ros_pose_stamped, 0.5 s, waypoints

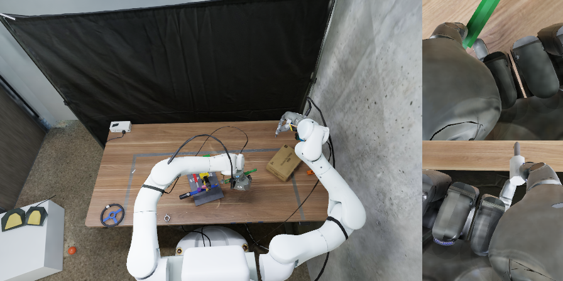R 578 -328 480, 5 28 -96, -85 51 11, 12, tips -38 -153 229, -37 -174 230, -13 -144 130, 6 -146 130, 25 -150 123. L 481 -161 197, 71 -31 -64, -71 -31 -64, 13, tips -33 151 232, -34 172 232, -12 143 138, 9 144 134, 28 149 125. Camera -86 2 1391, 56 -1 -83, -4 -100 -2
right_pose: {position: {x: 0.5777, y: -0.3278, z: 0.4798}, orientation: {x: -0.482, y: 0.864, z: 0.113, w: 0.090}}
right_gripper: {position: 0.0123}
right_thumb: {thumb_x: -0.0375, thumb_y: -0.1531, thumb_z: 0.2285}
right_index: {index_x: -0.0371, index_y: -0.1736, index_z: 0.2303}
right_middle: {middle_x: -0.0133, middle_y: -0.1442, middle_z: 0.1304}
right_ring: {ring_x: 0.0060, ring_y: -0.1457, ring_z: 0.1301}
right_little: {little_x: 0.0247, little_y: -0.1505, little_z: 0.1227}
left_pose: {position: {x: 0.4811, y: -0.1609, z: 0.1971}, orientation: {x: -0.696, y: 0.578, z: -0.410, w: 0.116}}
left_gripper: {position: 0.0128}
left_thumb: {thumb_x: -0.0326, thumb_y: 0.1513, thumb_z: 0.2323}
left_index: {index_x: -0.0338, index_y: 0.1722, index_z: 0.2324}
left_middle: {middle_x: -0.0121, middle_y: 0.1430, middle_z: 0.1380}
left_ring: {ring_x: 0.0086, ring_y: 0.1440, ring_z: 0.1336}
left_little: {little_x: 0.0284, little_y: 0.1493, little_z: 0.1254}

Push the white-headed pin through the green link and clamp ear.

right_pose: {position: {x: 0.5655, y: -0.3170, z: 0.4920}, orientation: {x: -0.412, y: 0.874, z: 0.239, w: 0.096}}
right_gripper: {position: 0.0000}
right_thumb: {thumb_x: -0.0376, thumb_y: -0.1530, thumb_z: 0.2286}
right_index: {index_x: -0.0371, index_y: -0.1735, index_z: 0.2302}
left_pose: {position: {x: 0.4940, y: -0.0940, z: 0.1394}, orientation: {x: -0.676, y: 0.602, z: -0.411, w: 0.109}}
left_gripper: {position: 0.0000}
left_thumb: {thumb_x: -0.0329, thumb_y: 0.1506, thumb_z: 0.2326}
left_index: {index_x: -0.0336, index_y: 0.1718, index_z: 0.2322}
left_ring: {ring_x: 0.0087, ring_y: 0.1438, ring_z: 0.1337}
left_little: {little_x: 0.0283, little_y: 0.1495, little_z: 0.1253}
